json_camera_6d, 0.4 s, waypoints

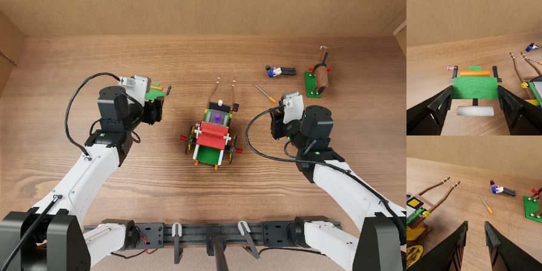R 229 -78 729, -24 -59 77, 96 -27 9, 31. L -162 -117 708, 26 -58 78, 96 24 -15, 75. Camera 791, 0 -32 -95
{"right": {"position": [0.229, -0.078, 0.729], "rotation": [-0.156, -0.759, -0.632, 0.957, -0.275, 0.094], "gripper": 0.031}, "left": {"position": [-0.162, -0.117, 0.708], "rotation": [0.100, -0.783, -0.614, 0.961, 0.236, -0.145], "gripper": 0.075}}

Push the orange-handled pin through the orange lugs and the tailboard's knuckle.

{"right": {"position": [0.300, -0.106, 0.797], "rotation": [-0.368, -0.654, -0.661, 0.738, -0.638, 0.221], "gripper": 0.031}, "left": {"position": [-0.123, -0.001, 0.649], "rotation": [0.054, -0.846, -0.531, 0.977, 0.155, -0.147], "gripper": 0.034}}
